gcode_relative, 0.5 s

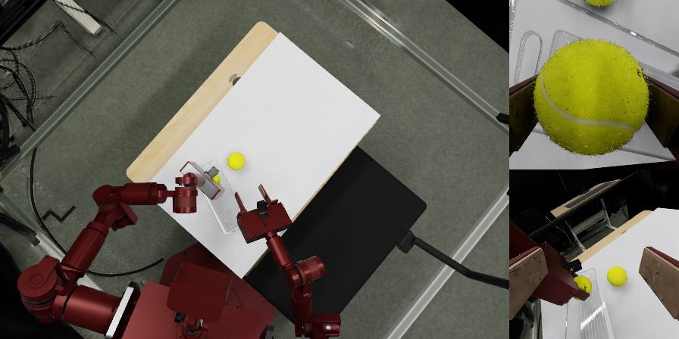R 398 -25 261, 69 65 -31, 55 -75 -36, 74. L 409 120 85, 12 -12 -99, -42 -90 6, 61. Camera 334 -60 1535, 11 3 -99, 29 -96 0

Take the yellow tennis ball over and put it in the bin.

T2 G91 G1 X0.0 Y0.1 Z-15.2 A0.0 B0.0 C0.0 S19.9
